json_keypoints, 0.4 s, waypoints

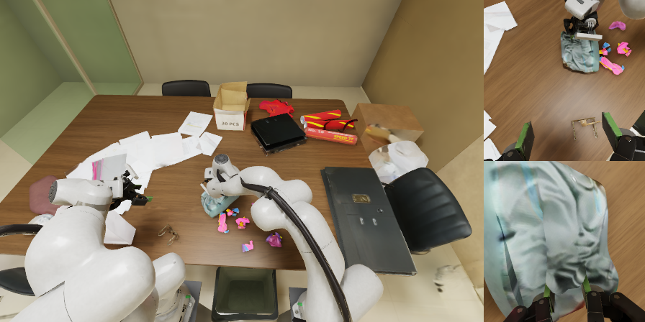R 593 174 81, 12 12 -98, 63 76 17, 37. L 372 456 373, 47 -39 -79, -63 -78 0, 88. Camera -91 -12 1187, 63 4 -77, 6 -100 -1
{"right": {"points": [578.4, 159.0, 198.7, 575.5, 152.2, 75.6, 610.9, 195.2, 85.4]}, "left": {"points": [314.9, 502.9, 467.1, 337.9, 414.2, 372.8, 405.8, 497.6, 372.2]}}

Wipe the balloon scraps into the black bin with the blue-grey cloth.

{"right": {"points": [511.8, 177.8, 199.7, 518.5, 186.8, 79.8, 526.9, 204.8, 83.3]}, "left": {"points": [314.2, 502.9, 467.0, 337.5, 414.4, 372.5, 405.8, 497.6, 372.8]}}
